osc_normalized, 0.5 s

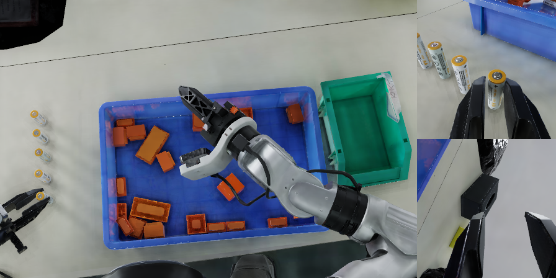R 343 -41 181, 76 58 -30, 5 40 91, 34. L 236 223 44, 55 -78 -30, -81 -58 1, 13. Camera 75 -42 932, 26 -2 -97, -9 -100 0

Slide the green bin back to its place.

[0.029, -0.322, -0.011, 0.286, 0.294, -0.371, 0.16, -0.018, 0.024, 0.011, -0.005, 0.001, 0.001, 0.27]
